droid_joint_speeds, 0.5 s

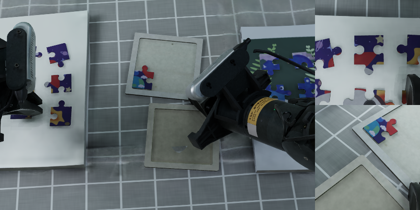R joints 37 113 -37 -17 -31 9, 319 -28 16, 54 55 -64, 71 -70 -1, 0. L joints 3 96 -50 -39 51 117, 293 208 47, 8 -47 -88, -100 -8 -5, 7. Camera -25 19 711, 43 2 -90, 1 -100 -2

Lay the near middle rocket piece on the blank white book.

[0.00, 0.00, 0.00, 0.00, 0.00, 0.00, 1.00, -0.01, 0.00, 0.00, 0.01, 0.00, -0.01, 0.98]
